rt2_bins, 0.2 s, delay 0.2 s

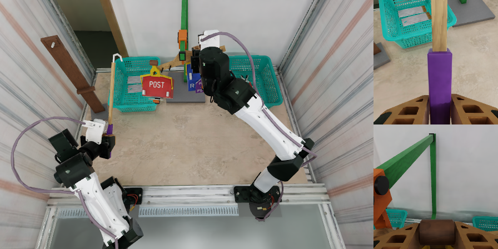R 375 -60 488, 99 8 -12, 9 -100 2, 28. L 167 292 269, 78 -21 -59, -27 -96 0, 16. Camera -172 -3 950, 49 0 -87, -1 -100 -1

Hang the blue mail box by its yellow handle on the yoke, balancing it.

0 128 129 125 128 127 128 221 128 128 128 128 128 128 255
